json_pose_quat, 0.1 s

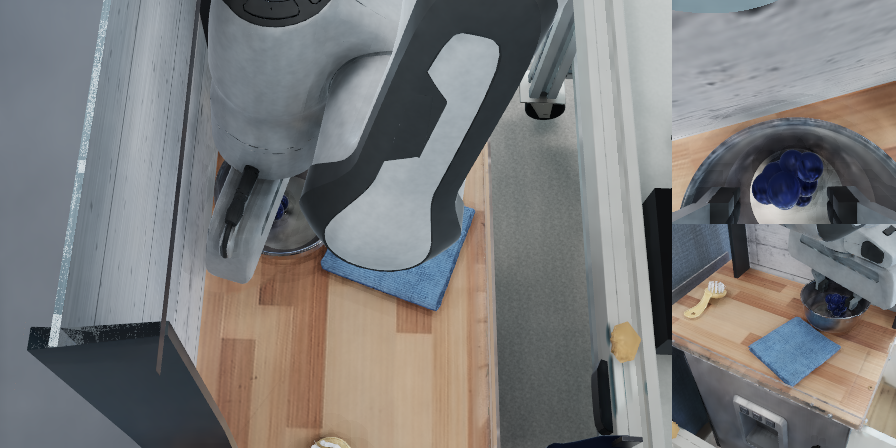R 461 -43 43, 9 6 -99, -25 -96 -8, 48. Camera 387 279 798, 2 -37 -93, -100 -5 0
{"arm": {"position": [0.461, -0.043, 0.043], "rotation": [0.038, -0.990, 0.128, -0.040], "gripper": 0.048}}

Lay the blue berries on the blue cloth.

{"arm": {"position": [0.462, -0.043, 0.035], "rotation": [0.036, -0.990, 0.128, -0.039], "gripper": 0.049}}
